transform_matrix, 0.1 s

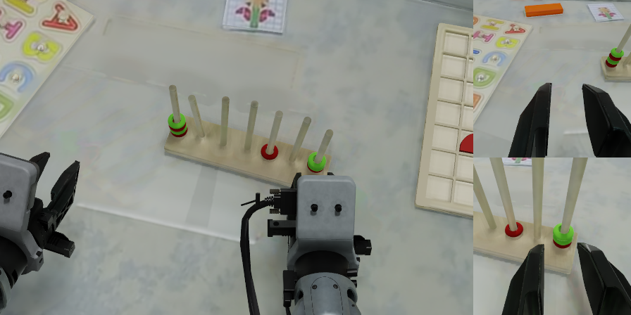R 355 -46 37, 88 20 -43, 22 -98 0, 25. L 294 194 86, 91 -7 -41, -7 -100 0, 25. Camera 117 -24 711, 34 9 -94, 24 -97 0
right matrix: 0.417 0.217 0.882 0.355 0.096 -0.976 0.195 -0.046 0.904 0.004 -0.428 0.037; gripper: 0.025
left matrix: 0.407 -0.075 0.910 0.294 -0.033 -0.997 -0.067 0.194 0.913 -0.003 -0.409 0.086; gripper: 0.025

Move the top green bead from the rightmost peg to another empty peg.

right matrix: 0.411 0.213 0.886 0.356 0.098 -0.977 0.189 -0.047 0.906 0.009 -0.423 0.038
left matrix: 0.408 -0.074 0.910 0.294 -0.033 -0.997 -0.067 0.194 0.912 -0.003 -0.409 0.086; gripper: 0.024
